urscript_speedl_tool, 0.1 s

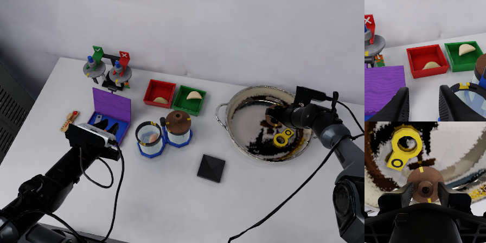R 316 741 420, -5 86 51, -97 -17 20, 45. L -185 599 313, 38 35 86, 91 1 -41, 23. Camera 796, 0 88 48, 100 0 0

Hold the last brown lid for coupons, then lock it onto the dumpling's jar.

speedl(in_tool([0.002, -0.004, 0.006, 0.03, 0.01, 0.05]), a=5) # right
rq_move(154) # right
speedl(in_tool([0.000, 0.000, 0.000, 0.00, 0.00, 0.00]), a=5) # left
rq_move(193) # left
